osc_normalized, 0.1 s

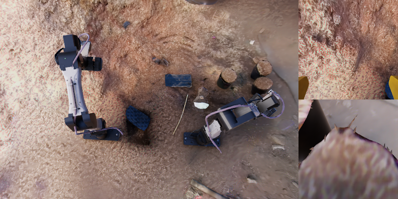R 213 -620 81, 50 -57 -65, -73 -68 4, 78. L 274 325 308, 46 -2 -89, -1 -100 1, 94. Camera -260 -5 1227, 37 2 -93, 6 -100 0

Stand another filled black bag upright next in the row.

[-0.004, -0.002, 0.001, -0.001, -0.002, -0.010, -0.53, 0.000, 0.000, 0.000, 0.000, 0.000, 0.000, -1.00]
